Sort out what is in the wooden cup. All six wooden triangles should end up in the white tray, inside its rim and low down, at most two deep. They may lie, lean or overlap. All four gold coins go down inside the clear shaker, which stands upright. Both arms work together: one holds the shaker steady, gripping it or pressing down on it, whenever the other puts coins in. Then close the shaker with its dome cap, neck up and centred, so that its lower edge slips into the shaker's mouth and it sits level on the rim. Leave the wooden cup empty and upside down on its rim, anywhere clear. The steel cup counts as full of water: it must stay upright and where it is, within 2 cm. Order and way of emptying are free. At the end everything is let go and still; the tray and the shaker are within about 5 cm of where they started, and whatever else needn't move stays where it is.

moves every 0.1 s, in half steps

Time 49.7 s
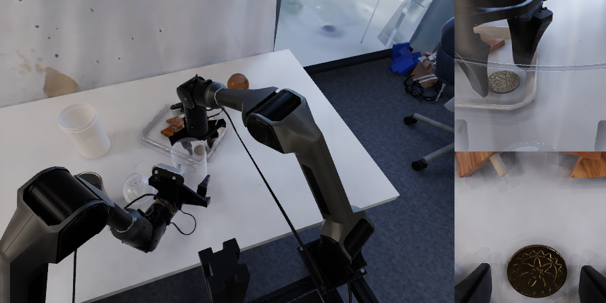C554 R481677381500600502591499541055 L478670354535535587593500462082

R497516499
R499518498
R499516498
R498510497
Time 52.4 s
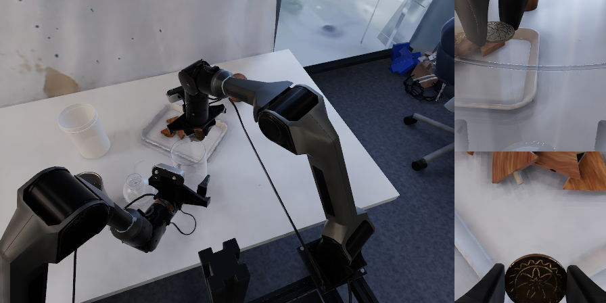C554 R481660383492599511586501550037 L478670354535535587593500462082

R504350519529464523490
R503358498527462519490
R496368461523458517490
R490374432520458516490
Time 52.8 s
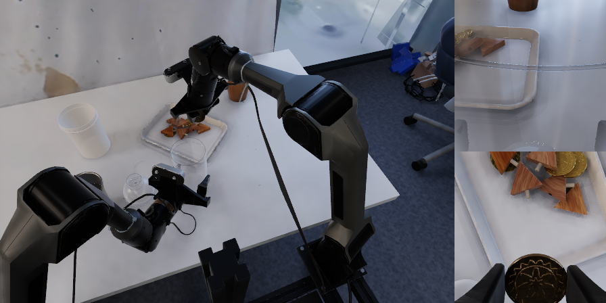C554 R482641382481596521574500567037 L478670354535535587593500462082

R484400415514462513490
R480424408508468509490
R483444416504474507490
R486464414501480502490
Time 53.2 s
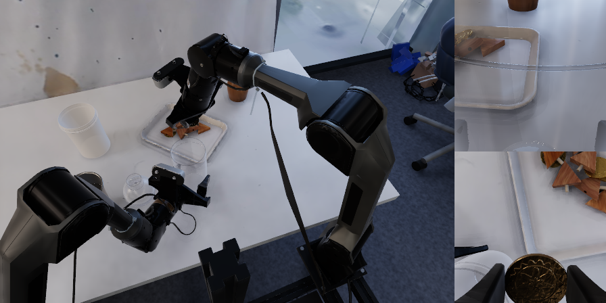C554 R479632369475594521562499579037 L478670354535535587593500462082

R487476411500484500490
R488484413497486499490
R489490428497490499490
R493496442500492500490
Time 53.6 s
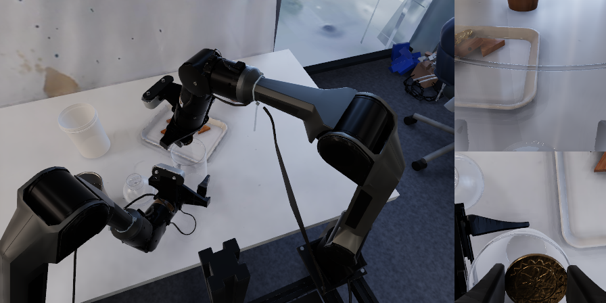C554 R476634356476596516555500583037 L478670354535535587593500462082

R499502473
R499504494
R496512509504500507490
R495520512504500507490
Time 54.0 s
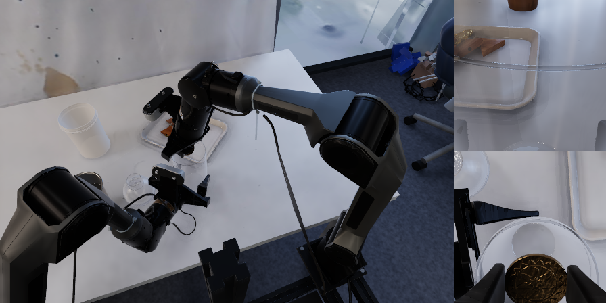C554 R477638353477596515554499584037 L478670354535535587593500462082

R495512512504500507490
R496512509504500507490
R496510509504500507490
R494508510504500507490
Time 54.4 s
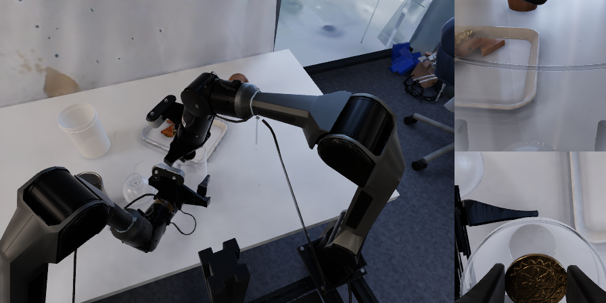C554 R477644353477596516555499584037 L478670354535535587593500462082

R493506508503500505490
R493502508503498505490
R493498508503498505490
R495496507504498507490
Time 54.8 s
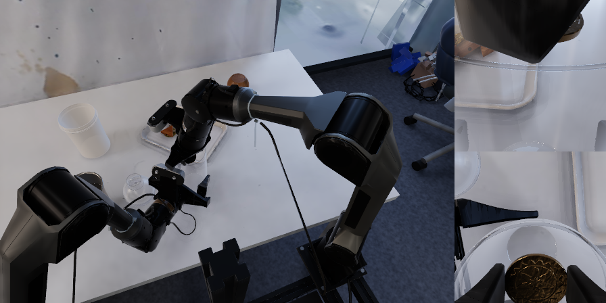C554 R477647353477596516554499584037 L478670354535535587593500462082

R495498507504500507490
R493498508504500507490
R495494507
R498492505
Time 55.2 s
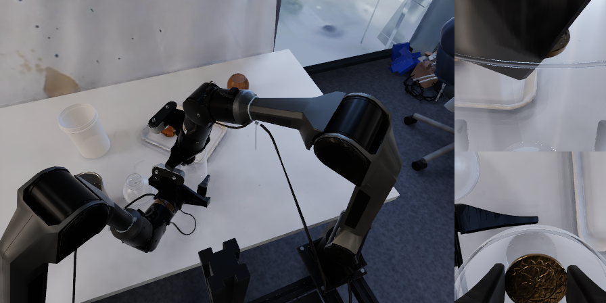C554 R477648354475595517554499584037 L478670354536535587593500462082

R500490504
R500490504
R499490503
R500490504
R500490504
R499492503
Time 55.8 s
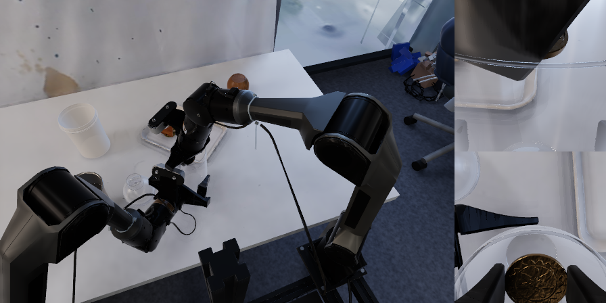C554 R476648354475595517554499584037 L478670354536535587593500462082

R500492504
R501492502
R501492502
R501494502
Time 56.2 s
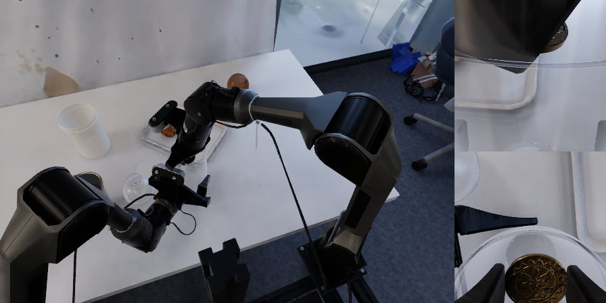C554 R477648354474595517554500584037 L478670354536535587593500462082

R500496500
hold
hold
R500498500500500500514
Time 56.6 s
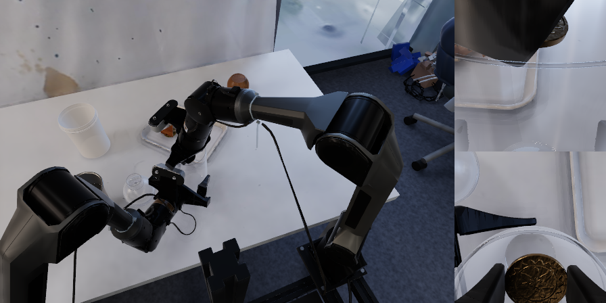C554 R477648354474595517555500584039 L478670354536535587593500462082

R499500498500500500510
R500500500499500498506
R501504502
R501504502
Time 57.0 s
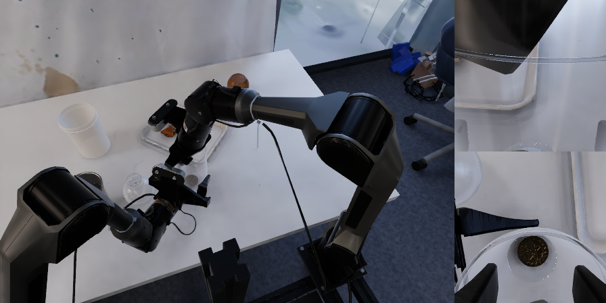C554 R476647354473595517555500584047 L478670354536535587592500462082

hold
R503492501
R502480499
R503450496
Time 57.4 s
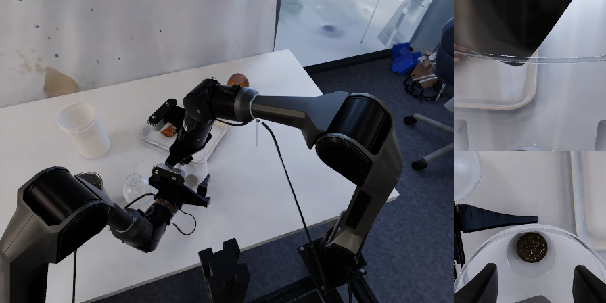C554 R477646354476596516554499584047 L478670354536535587593500462082

R502422495
R493408508503500505500
R486406519505502509500
R474432544506504510500
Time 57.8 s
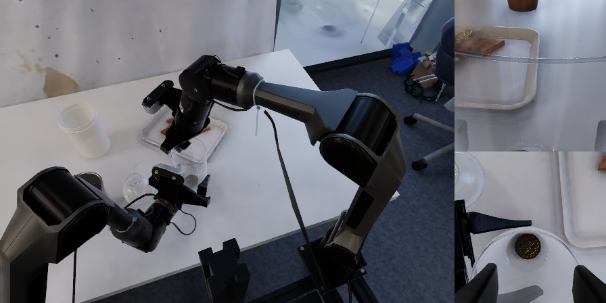C554 R476633356474595518555499584047 L478670354536535587593500462082

R465456561506506510500
R461478565506506510500
R459502566504508507500
R456512568501510506500
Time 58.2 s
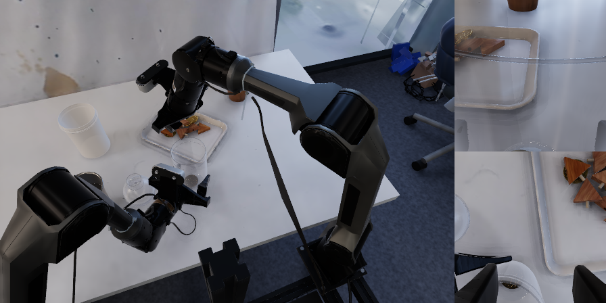C554 R471631368472593522559499581047 L478670354536535587593500462082

R454518569501512506500
R458528567500514504500
R458536565500518504500
R458540565499518503500
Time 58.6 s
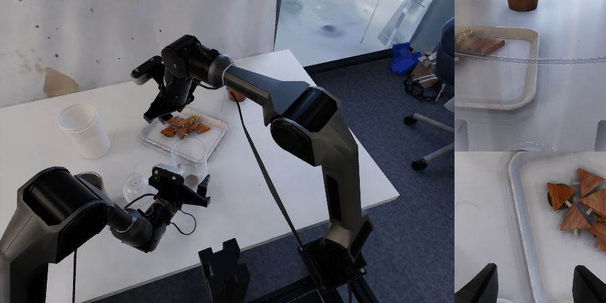C554 R464637379473593524565499576047 L478670354536535587593500462082

R471526542499514503500
R472530541502512503489
R472536543502512503489
R463546553503514505494
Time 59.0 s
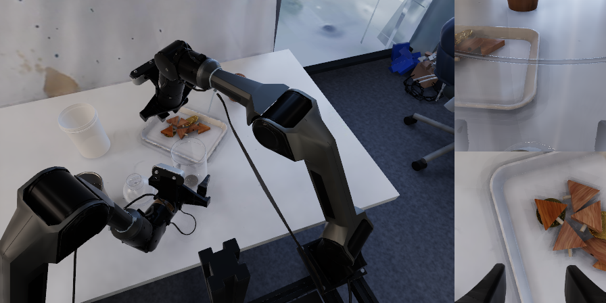C554 R461645386476594525570498572036 L478670354536535587593500462082

R470532540503510505500
R470534540504510507486
R465538545506510510486
R460546555507512512492
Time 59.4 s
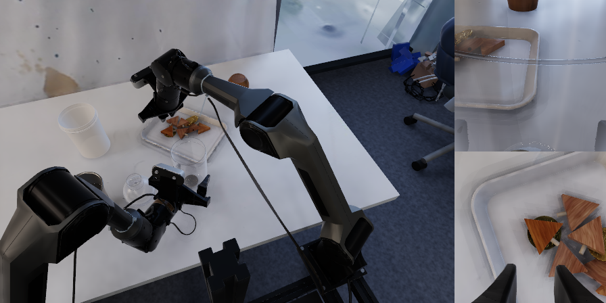C554 R458654392478594527574498568023 L478670354536535587593500462082

R468534541506510510500
R468536541505510509488
R465538545507512508488
R462540551508512509494
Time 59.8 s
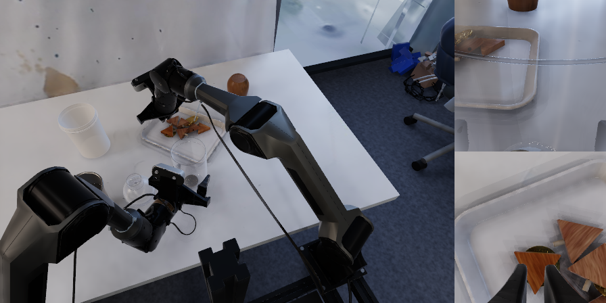C554 R454661398478593529577499564010 L478670354536535587593500462082

R467538544507510508500
R472532536504508507500
R480512522504506507500
R487498510503504505500
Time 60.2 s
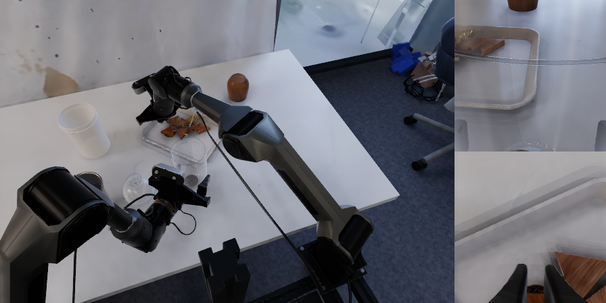C554 R451670404478592532580499560010 L478670354536535587593500462082

R490500503
R489508501
R489522501500500504500
R489536501
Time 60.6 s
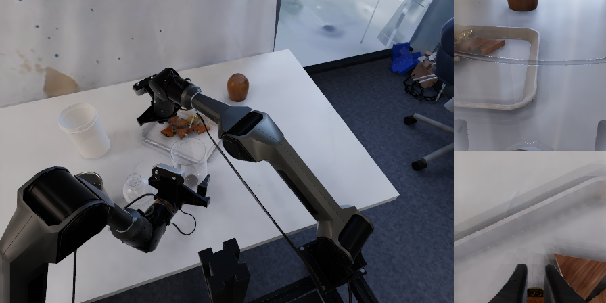C554 R451672405478592532580498560010 L478670354536535587593500462082

R488532500499500503500
R488524500
R488510500
R487496501
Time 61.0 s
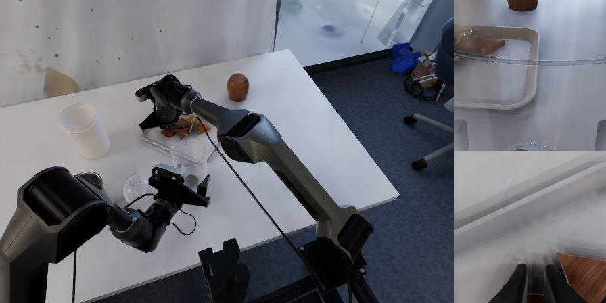C554 R452677404480593530580498560010 L478670354536535587593500462082

R487490498501500506500
R490490494
R496490481499500503500
R502490471497500502500
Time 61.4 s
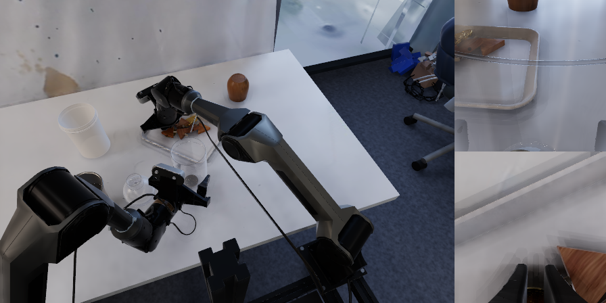C554 R453678403481594529580498560010 L478670354536535587593500462082

R503486464497500502500
R501486461497500502500
R499488457495500503500
R498488455495500503500
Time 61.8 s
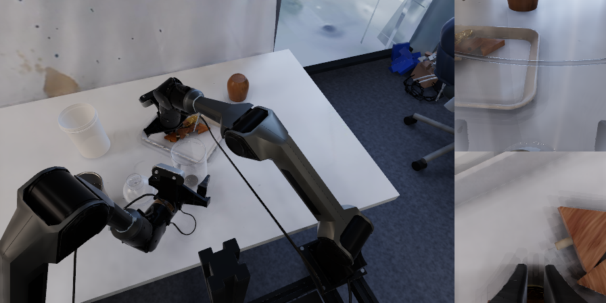C554 R457678398484595526580497560010 L478670354536535587593500462082

R494488464
R489486472
R485480481499500507500
R481474487501500506500
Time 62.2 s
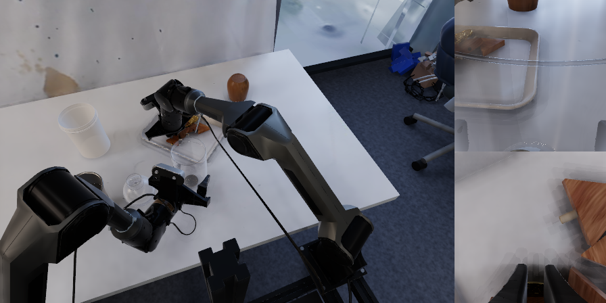C554 R458677395485596525580497559010 L478670354536535587593500462082

R485452497501498506500
R488430502
R500432516506496499523
R512444525510494494523
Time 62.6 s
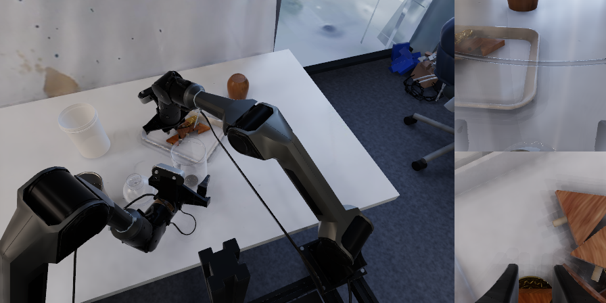C554 R458672396485596525580497560021 L478670354536535587593500462082

R518464529512494493512
R520474528511494491500
R512478521509494495500
R507480517509494495517
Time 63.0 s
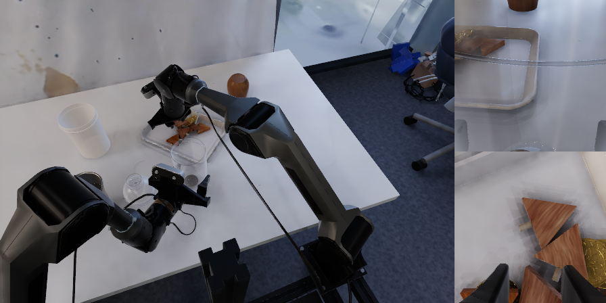C554 R462668401490595529578489562036 L478670354536535587593500462082

R506484515508494498517
R507486512508496498509
R508488514507496496500
R508488514507496496500
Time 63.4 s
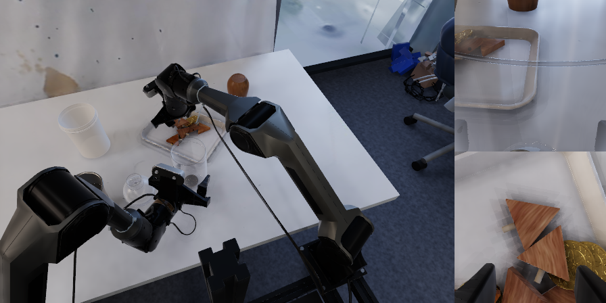C554 R464668403493594532576485563049 L478670354536535587593500462082

R505488513507494496500
R500488509506496499500
R497490504
R494490501
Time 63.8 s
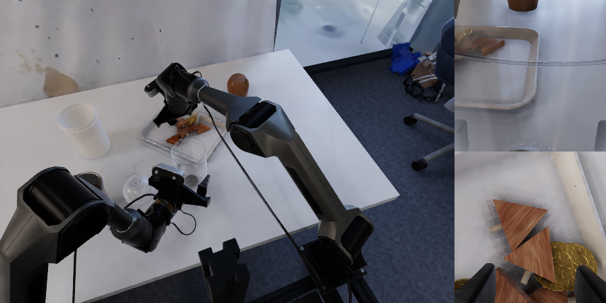C554 R466668404494594534575482564049 L478670354536535587593500462082

R493490499
R493490499
R493492499
R493492499
R493492499
R493494499
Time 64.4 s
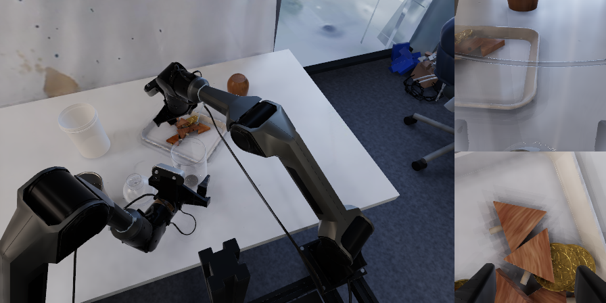C554 R465667404494594534575482564049 L478670354536535587593500462082

R496498500
hold
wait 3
R495510503
R489520509500496500500
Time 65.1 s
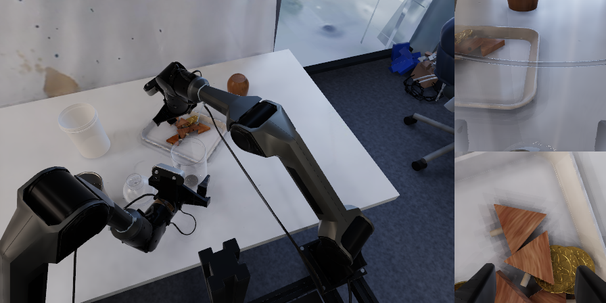C554 R465667405493594535575482564049 L478670354536535587593500462082

R487530510
R489532509
R491530508
R492522507
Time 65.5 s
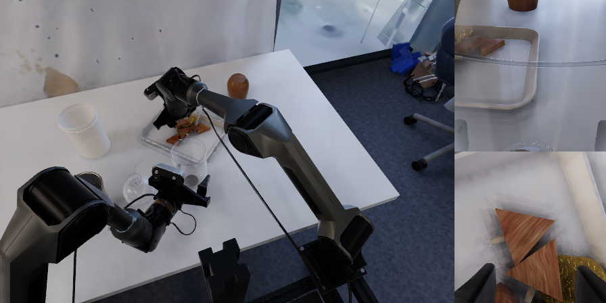C554 R464672405493594534574482565049 L478670354536535587593500462082

R492518507
R494516506
R496518505
R495520503
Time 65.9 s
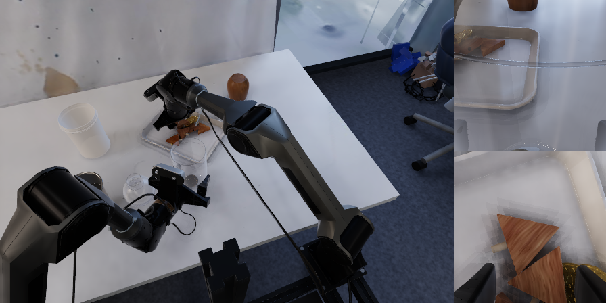C554 R463673406492593535574482565049 L478670354536535587593500462082

R498518501
R500516500
R502514499
R502512499
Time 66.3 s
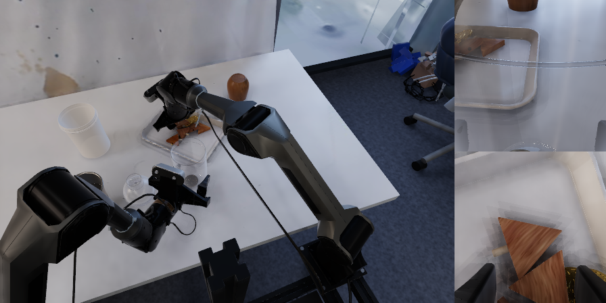C554 R463674406492593535574482565049 L478670354536535587593500462082

R502510499497500499473
R502510499497500499473
R502508499497500499485
R500504500
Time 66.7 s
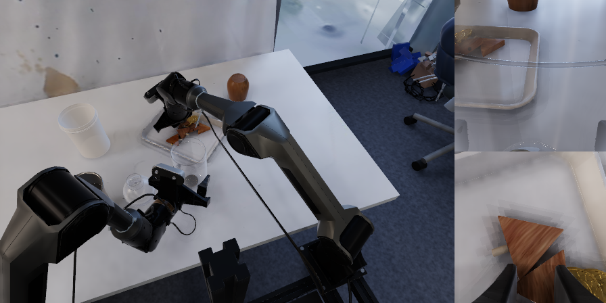C554 R463675406492593535574482565023 L478670354536535587593500462082

R500502500
R502502499
R503502498
hold
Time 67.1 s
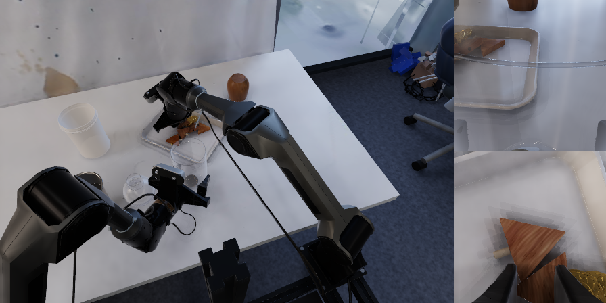C554 R463675406492593535574482565023 L478670354536535587593500462082

hold
R504502500
R504502500
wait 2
R503500501500500500527
R503502501500500500527
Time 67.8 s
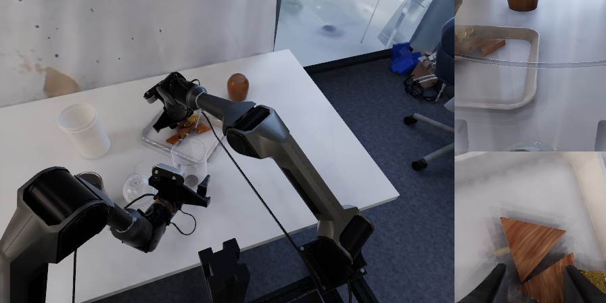C554 R463675406492594534574483565034 L478670354536535587593500462082

R503502501500500500515
hold
hold
hold
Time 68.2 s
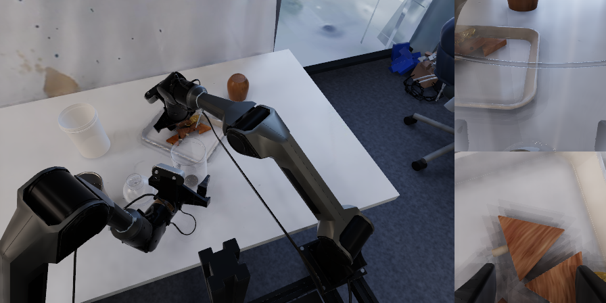C554 R463676406492594534574483565049 L478670354536535587593500462082

hold
hold
hold
R502506499
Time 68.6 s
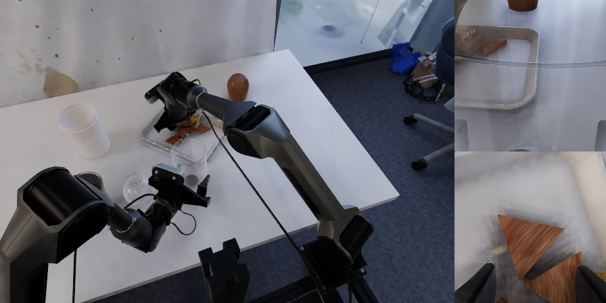C554 R463676406492594534574483566049 L478670354536535587593500462082

R503512498
R503510498
R502510499
R502510499
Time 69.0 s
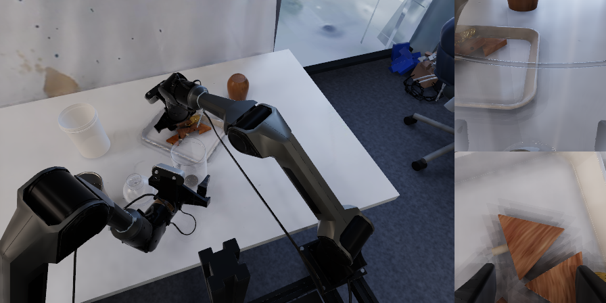C554 R463676406491593535573483566049 L478670354536535587593500462082

R503510498
R502510499501502497473
R502510499499502498473
R503510496499502498485
